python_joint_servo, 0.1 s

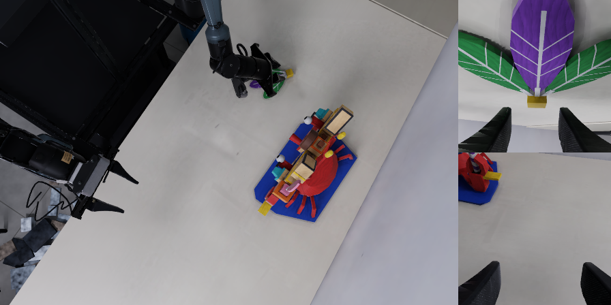R joints 13 38 -26 -3 31 3, 224 -270 229, 79 10 -61, 15 -99 4, 62. L joints -40 109 -46 67 53 38, 331 257 46, 47 56 -68, -77 64 -1, 40. Camera 453 -195 964, -12 18 -98, 84 55 0
right.servo_j([0.225, 0.661, -0.451, -0.050, 0.547, 0.050])
right.gripper.move(0.062)
left.servo_j([-0.697, 1.900, -0.811, 1.171, 0.931, 0.659])
left.gripper.move(0.040)

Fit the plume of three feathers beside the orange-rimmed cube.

right.servo_j([0.230, 0.658, -0.444, -0.026, 0.539, 0.040])
right.gripper.move(0.063)
left.servo_j([-0.696, 1.902, -0.809, 1.185, 0.944, 0.651])
